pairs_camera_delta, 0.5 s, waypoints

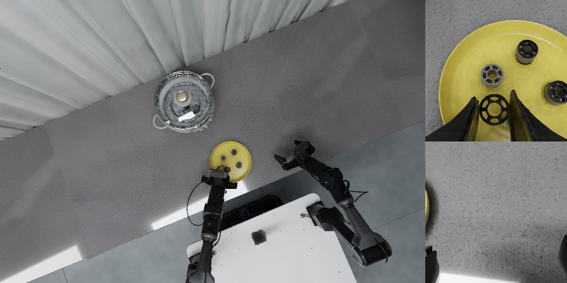R 305 34 1091, -47 -41 78, 82 -53 22, 99. L 38 118 1119, 15 -62 77, 98 21 -2, 23. Camera 1185, 0 -7 -100

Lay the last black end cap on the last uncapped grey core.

R: position x=+0 y=+0 z=+1 rotation rx=-0.2 ry=+0.1 rz=+0.0 grip=+1 | L: position x=+0 y=-6 z=+3 rotation rx=+0.6 ry=-0.6 rz=+0.5 grip=-23
